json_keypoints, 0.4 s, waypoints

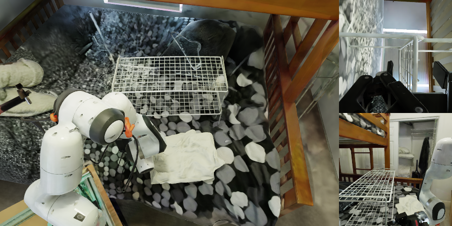R 383 379 173, 20 98 1, -2 -1 100, 61. Camera 203 -330 1146, 31 50 -81, 85 -53 0
{"arm": {"points": [359.5, 261.6, 171.1, 384.2, 379.6, 132.3, 382.4, 378.8, 213.4]}}

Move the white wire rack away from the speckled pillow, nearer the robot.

{"arm": {"points": [361.5, 266.5, 170.8, 385.0, 383.9, 155.2, 385.1, 384.4, 182.2]}}
